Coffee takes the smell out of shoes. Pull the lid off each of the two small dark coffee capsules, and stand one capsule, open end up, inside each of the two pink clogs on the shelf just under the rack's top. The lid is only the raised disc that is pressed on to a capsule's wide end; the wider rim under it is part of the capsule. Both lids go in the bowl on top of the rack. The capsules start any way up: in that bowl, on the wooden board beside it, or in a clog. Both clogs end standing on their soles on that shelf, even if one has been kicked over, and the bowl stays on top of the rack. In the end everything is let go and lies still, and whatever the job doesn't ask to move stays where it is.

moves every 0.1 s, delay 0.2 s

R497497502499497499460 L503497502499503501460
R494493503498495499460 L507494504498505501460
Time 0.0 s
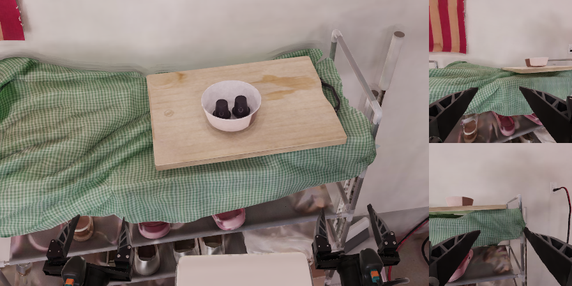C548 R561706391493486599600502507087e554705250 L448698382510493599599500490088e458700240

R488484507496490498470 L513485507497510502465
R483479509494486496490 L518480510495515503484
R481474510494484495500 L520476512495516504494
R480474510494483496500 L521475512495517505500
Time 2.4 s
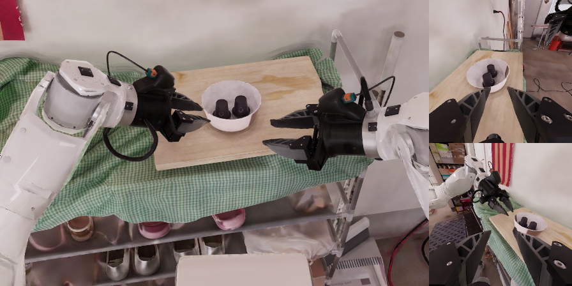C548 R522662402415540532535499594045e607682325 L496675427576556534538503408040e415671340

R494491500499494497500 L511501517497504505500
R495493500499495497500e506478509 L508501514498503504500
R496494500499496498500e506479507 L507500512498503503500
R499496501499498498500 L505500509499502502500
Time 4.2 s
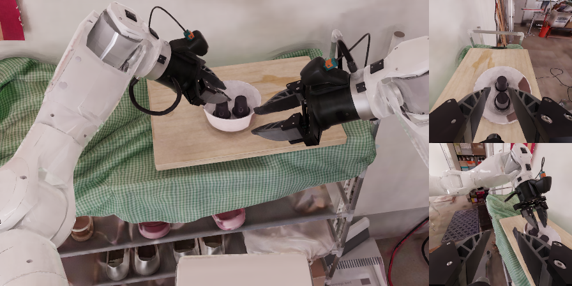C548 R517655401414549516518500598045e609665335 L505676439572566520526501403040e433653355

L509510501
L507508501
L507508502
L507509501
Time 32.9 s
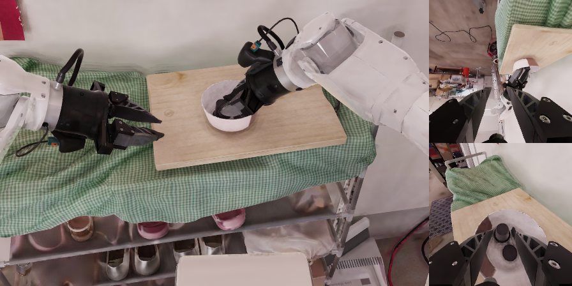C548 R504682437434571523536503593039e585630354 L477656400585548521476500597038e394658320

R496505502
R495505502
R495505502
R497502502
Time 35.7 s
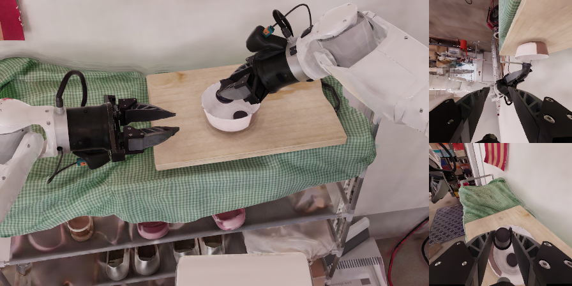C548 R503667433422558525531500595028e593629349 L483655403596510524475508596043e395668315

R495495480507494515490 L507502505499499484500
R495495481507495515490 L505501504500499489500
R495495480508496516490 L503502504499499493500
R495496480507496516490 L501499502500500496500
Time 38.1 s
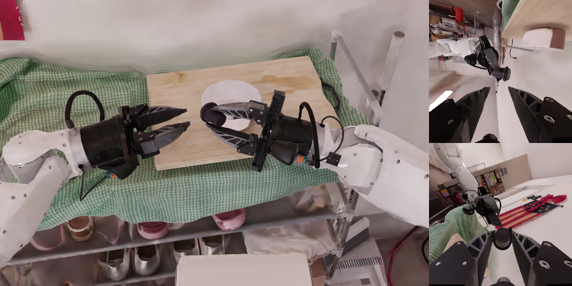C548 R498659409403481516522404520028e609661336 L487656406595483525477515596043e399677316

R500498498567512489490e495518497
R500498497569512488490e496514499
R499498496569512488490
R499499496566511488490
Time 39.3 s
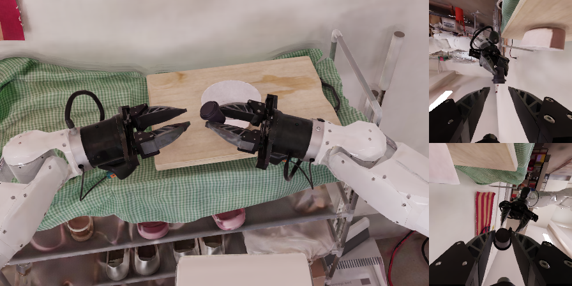C548 R498658408403480515483513402028e607668336 L487656406595483525477515596043e399678316

hold
L505499501
L510498502500499501500
L514497502
L514497501501500501500
L513498501
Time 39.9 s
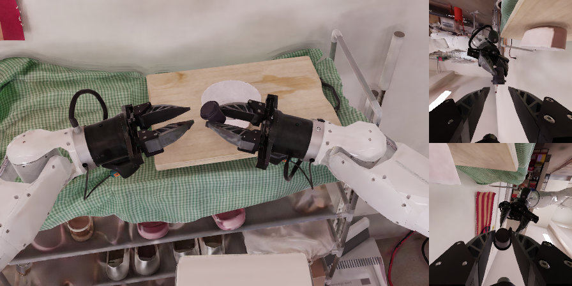C548 R498659409403480515482513402028e607668336 L490655407595484526476515596043e400678317

L510498501501499500500
L508498500
L507499500
L508499500
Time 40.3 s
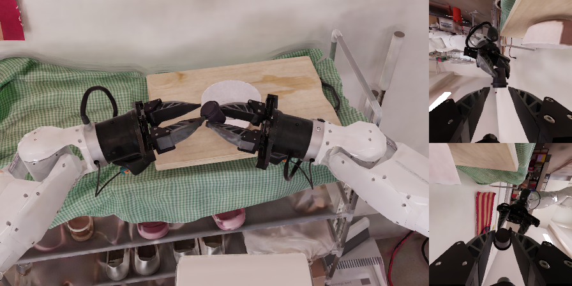C548 R498659409403480515482513403028e607669336 L493654407595483527475513596043e401679319

L509498500501500501500
L507498500
L504499500
hold
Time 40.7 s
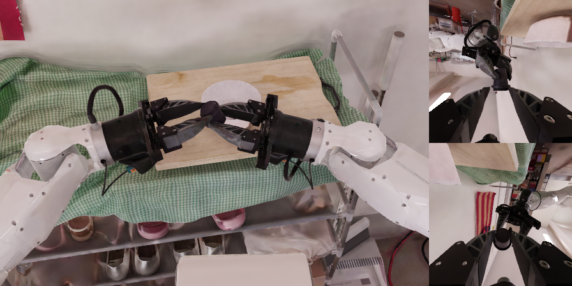C548 R498659409403480515482513403028e607669336 L496654407595484526475513596043e402679320

hold
hold
L501500500500500500460
L501500500500500500460
L500500500500500500471
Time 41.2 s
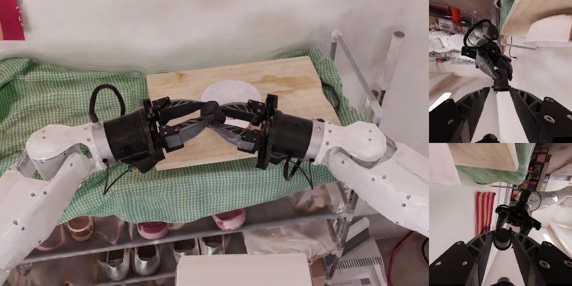C548 R498659408403480515482513402028e607669336 L496654408595484527475513596030e402679320

L500500499500500500473
L501500499500500500473
L501500499500500500473
hold
hold
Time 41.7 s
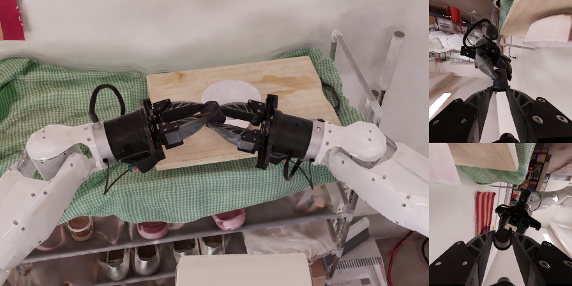C548 R498659409403480515482513403028e607669336 L496654408595484527475513596029e402680320

hold
hold
R499500499500500500520
R499500499500500500520
R500500500500500500516
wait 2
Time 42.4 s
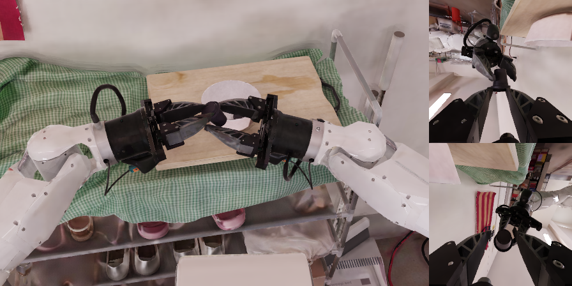C548 R498658409403480515482513403046e607668336 L497654407595484527475512596029e402679320

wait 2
R500500499498500496500 L500500501500500504490
R500500499497500492500 L501500501500501507490
R501497500496501488500 L502498501500501512490
R500498500494501485500 L503499501500501516490
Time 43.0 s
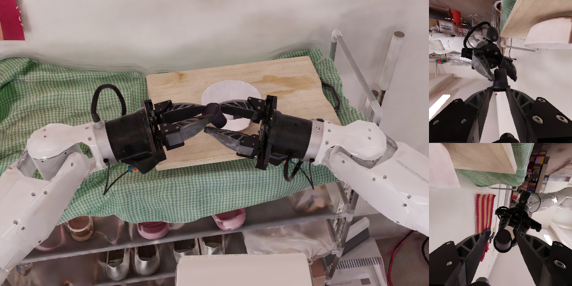C548 R498659408402486516483511402046e607666336 L497654407596489526475512596029e402678321

R501497499494501483500 L503496500501501518490
R501497499494501483500 L503496500501502518490
R501497500494502483500 L503496500501502517490
R501498500494502483500 L503496501500501517490
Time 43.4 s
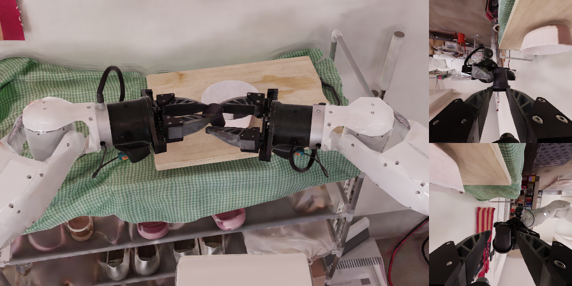C548 R498660408402512517483505402046e609659337 L498654407596513524475507597029e402671325

R501497499494501483500 L504497500500501517490
R500497499494500484500 L504496501501501517490
R499497500495500487500 L503497501501501514490
R500498501497501490500 L503496501501501510490
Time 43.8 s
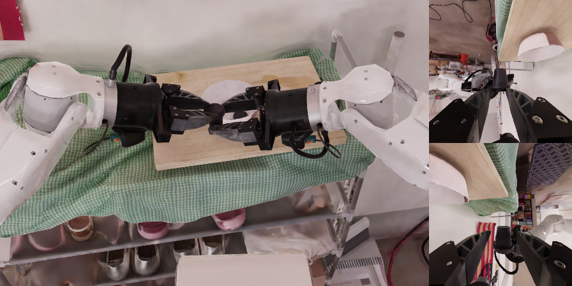C548 R498660408409537516482500402046e609652339 L499654408590537522475502597029e403663331

R500498500499501495500 L501498501500501505490
hold
hold
hold
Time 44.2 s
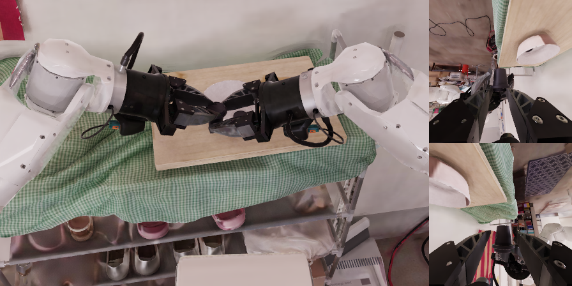C548 R498659408412546516481499402046e607648341 L500654408587545521477500597029e404659335

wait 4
R500501500
R500502500
R499502500
R499503500
R499502500
R499502499
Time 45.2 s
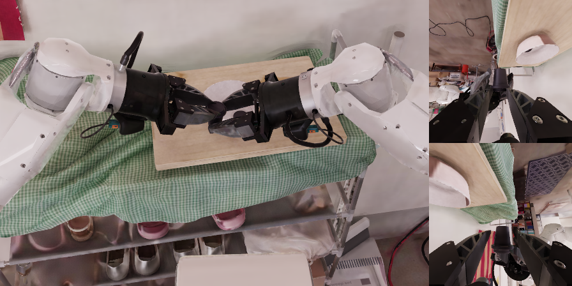C548 R498659408413546517481499402046e607648341 L500653408587545521477500597029e404659335

hold
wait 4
R500500500500500500460
R500500500500500500460
R500500500500500500469
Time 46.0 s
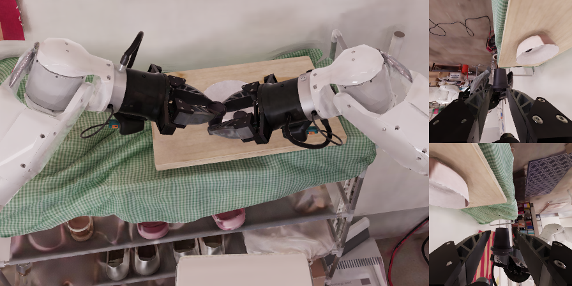C548 R498660408413546516481499402032e607648341 L500653408587545521477500597029e404659335

R499500500500499500473
R500500500500499500474
R500500500500500500474
hold
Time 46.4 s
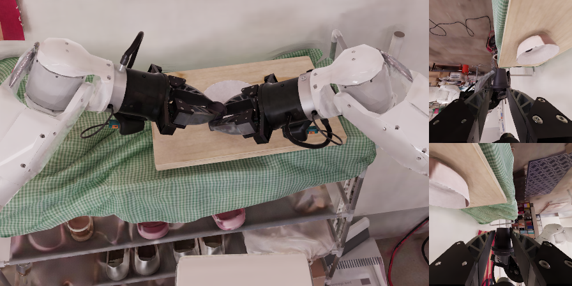C548 R498660408412546516481499402028e607648341 L500653408587545521477500597029e404659335

hold
hold
hold
L500499500
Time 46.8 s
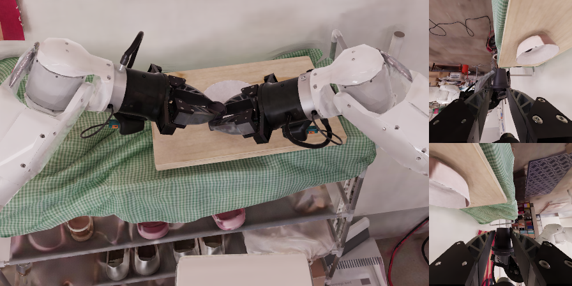C548 R498660408413546516481499402028e607648341 L500653408587545521477500597029e405658335

R499501499 L500497500
R500506497500501500490 L502496504500499502490
R502511495499502499490 L503496508499498503490
R504521487499505498490 L505503518498495505490
R507527485500510498490 L506512524496493508490e511484513
R506525484499508499490 L507511519497494507490e509483511
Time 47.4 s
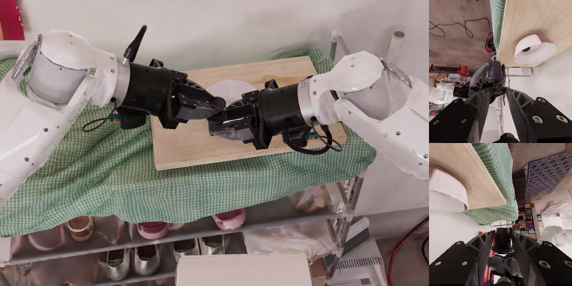C548 R499663407413546519478499402028e609649339 L501653411585548523474500597029e406657337

R505525486499507499490 L505512520497494507490
R508529488499510498490 L507516524496494508490
R508532486499510498490 L508516527496493509490
R506534488499510498490 L507515526496493509490
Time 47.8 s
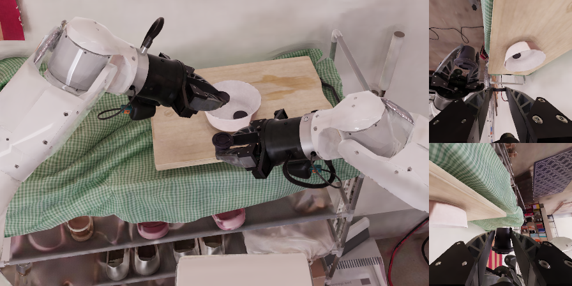C548 R502674402418549530465499406028e614653332 L503658420576558528465502594029e411651342

R506536492498511498490 L507516526496493508490e520480513
R506537493498510498490 L507516527496492508490e521478513
R504522495499506499490 L502510516498495506490
R504523495499506499490 L503509514498496505490
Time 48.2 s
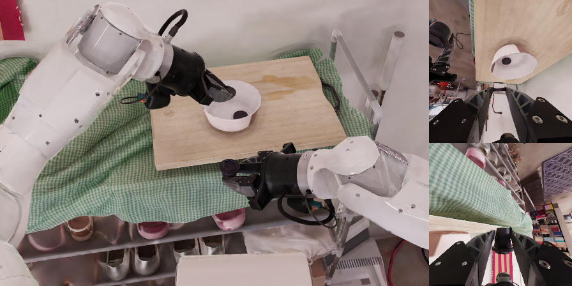C548 R505690398426552543449499414028e618657326 L506665432564570532454502589029e421645349

R506529497499510498490 L504512520497495507490
R507538494498511498490e500517492 L507515523496494508490
R503522495499506499490e499513494 L504509514498496504490e517484505
R503522499499506499490 L502505509499497503490e510485502
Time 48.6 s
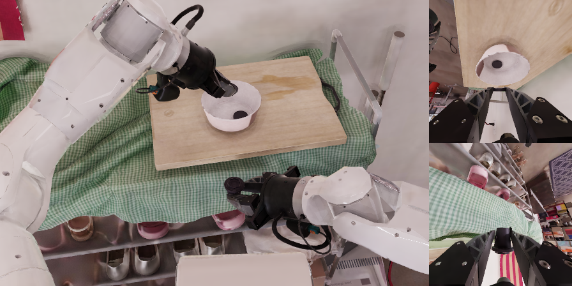C548 R508701397434554551438499421028e618661323 L508669440555577533448501585029e428640353

R504527504499510499490 L499505510499497504490
R504535501498511499490 L502506509498497503490
R502533509498510499490 L500504505
R502532517498511498490
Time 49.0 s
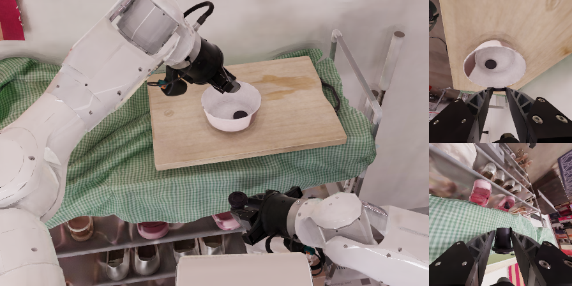C548 R509712397441556558429499430028e617667323 L509672443551579534444500583029e434636355

R502530521498511498490 Le499489498
R501530521498511499490 Le499487497
R501529524498511499490 L497501501
R501530524497511499490
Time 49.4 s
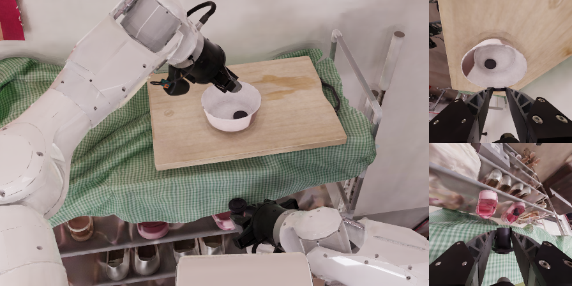C548 R510723405452559565419499441028e611674327 L509672444551579534444500583029e435634355

R501518516499507499490e486516505
R501516514499506499490e487515503 Le500491498
R502516517499507499490 Le500489498
R501517516499507499490
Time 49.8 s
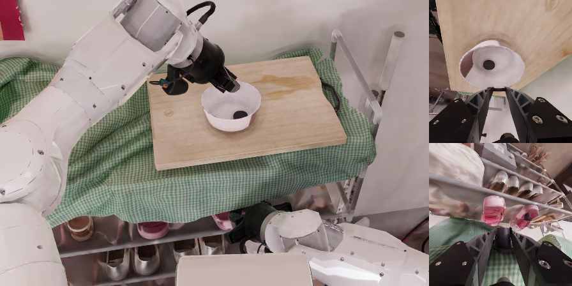C548 R510732411460561568413499450028e605680330 L509672444551579534444501583029e435633355

R501514513499506500490
R501511511499505500490
R502508509500504500490
R501506507500503500490 Le502489498
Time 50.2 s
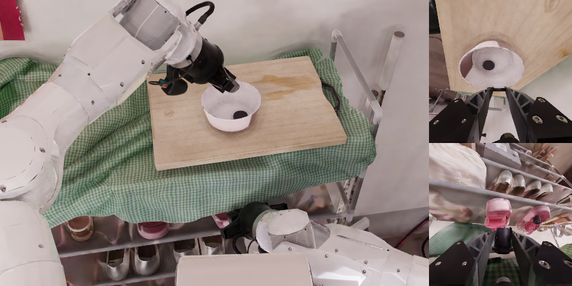C548 R510738417466563570409499458028e600684332 L508672444550580534444500583029e435630354

R501506507500503499490 Le503487497
R500505507 L498500501
R500505506500503500490
R501505506500503500490
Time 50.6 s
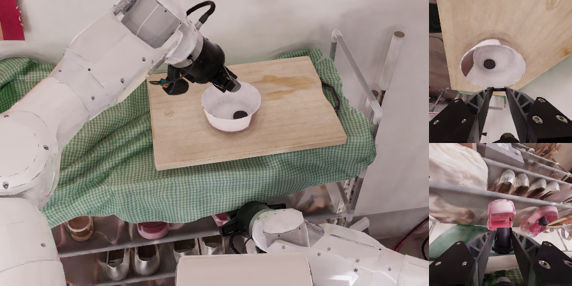C548 R510741419470563571408499462028e597686333 L509672444550580534444500583029e436627353

R500504505
R501502504 Le501493498
Le501493498
L498501501
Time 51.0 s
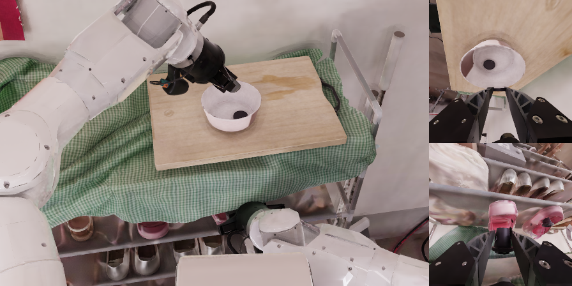C548 R510742421471563572407499464028e595687334 L509672443551579534444501583029e436627353

hold
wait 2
R498504506502500500490 L499506499
R495508512503500501490 L499511498
R494515515503500501490 L499517498
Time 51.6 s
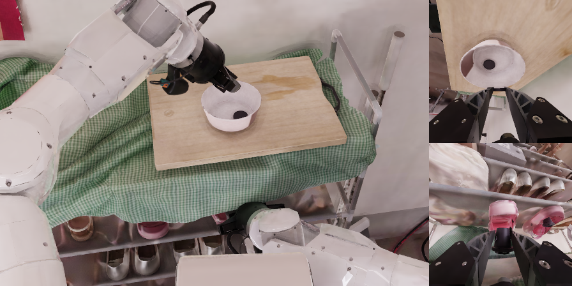C548 R510742422471563573407499464028e595687334 L509672444550580534444500583029e436626353

R494516516503501500490 L501517499
R495515513503501499490 L501515499e500499500
R496514509500500499490 L501513499e502497500
R499514506497500499490 L500512500
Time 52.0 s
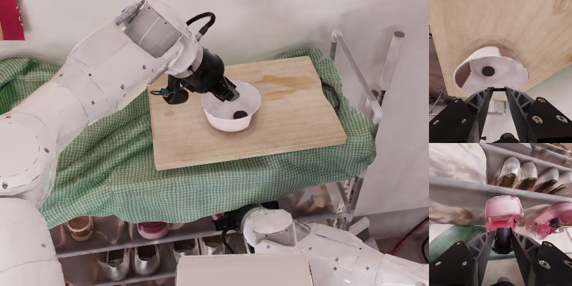C548 R506747428471558576407500465028e589689336 L509679443551579534444501583029e435628353

R500511505496500499490 L501511500
R499508504497500499490 L502510500
R499506503 L501508500
R499506502498500499490 L501507500
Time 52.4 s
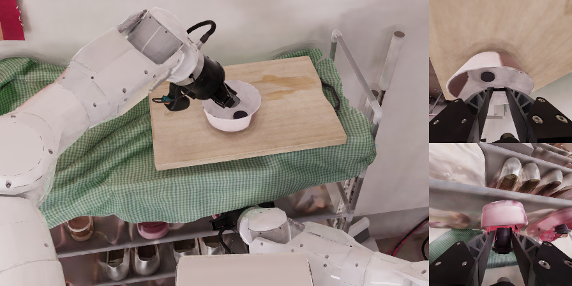C548 R506752431472561574407500464028e586690338 L509683443550579534444500583029e435628353

R500507502497500498490 L500507500e503496500
R499507503497500499490 L501507500e503496500
R499506502497500499490 L499505500
R501503501 L500502500
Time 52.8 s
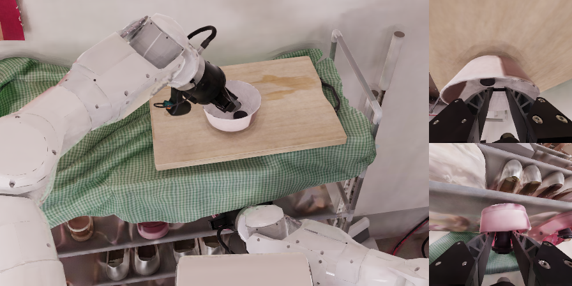C548 R505754432472564572407500465028e584690339 L509685443550579534444501583029e436628354

hold
hold
hold
R501503500
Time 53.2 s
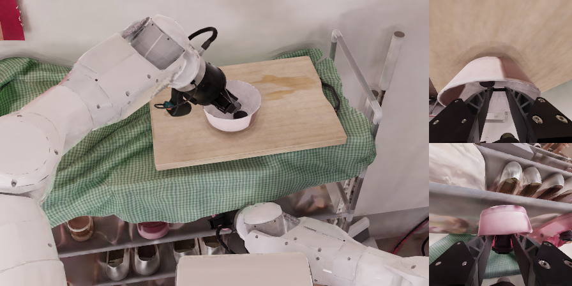C548 R505755432473565571407500464028e583690339 L509685444550579534444500583029e436627354

R500506500
R499508499
R499509499
R500510498
R500510498
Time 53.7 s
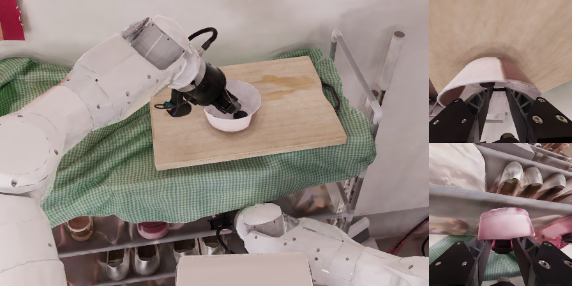C548 R505757432473565571406500465028e582690339 L509686443550579534444500583029e436627354

R499507498
R499504498
R500500500
hold
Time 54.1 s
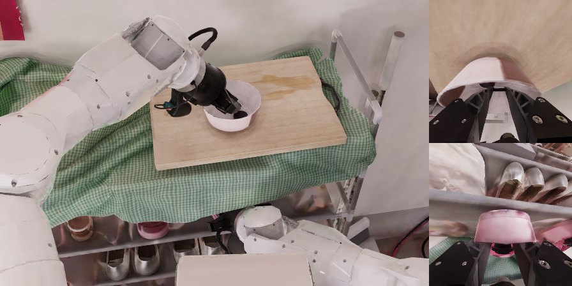C548 R505759433473565571406500465028e581691339 L509686443550580534444500583029e436627354

hold
hold
hold
R500501499500500500514 L500500500500500500514
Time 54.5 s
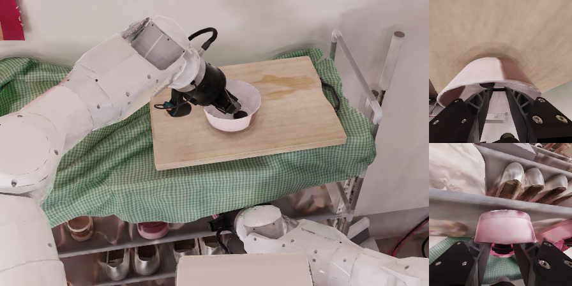C548 R505758433473565571406500465028e581691339 L509686444550580534444500583029e436627354

R500501500500500500512 L500500500500500500512
R500501500500500500509 L500500500500500500510
hold
hold
hold
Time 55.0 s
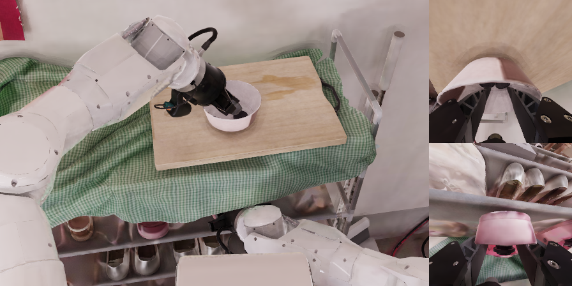C548 R506759433473565571406500465038e581691339 L509686444550580534444500583039e436627354

R499500499
R500499499
R501496495 L499494499
R503493492 L498488499
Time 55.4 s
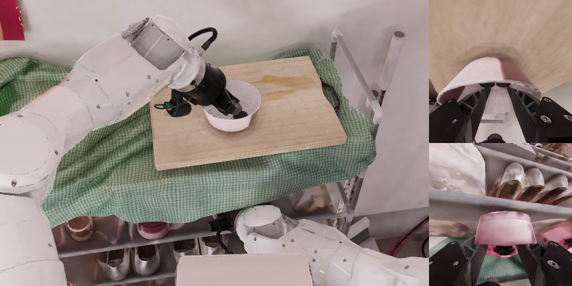C548 R505759433473565571406500465038e581691339 L509686444550580534444500583039e436627354

R506489486 L497478498
R507483482 L496472497
R510477474 L494465497
R511473468 L494463495e500477491
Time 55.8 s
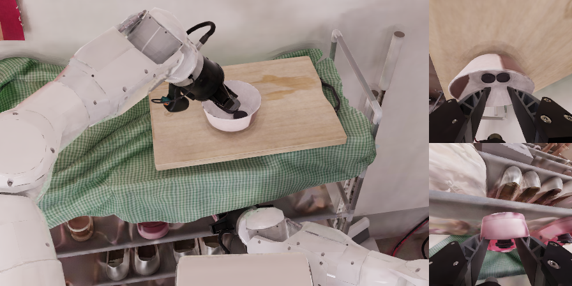C548 R507754427473565571406500465038e587690337 L508679443550580534443500583039e435624352

R509479470 L495473497e502480492
R505486477 L497486499
R505491483 L500494499
R505493487 L501493499
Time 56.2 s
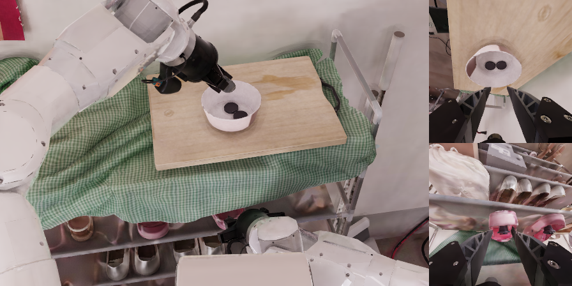C548 R511746416473565571407500464038e596688332 L506669441550580534444500583039e435618350

R505494490 L500494499
R504495492 L500496499
R504496494 L500497499e505492497
R503497494 Le505491497
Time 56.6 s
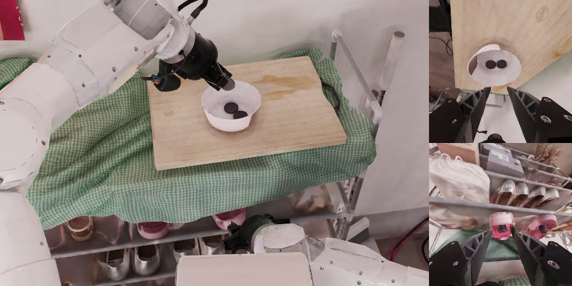C548 R513744412473565571407500464038e599687330 L506667441550580534444500583039e435616349

R504497494
R503497493
R503498494 L503499499
R502499497 L503499499
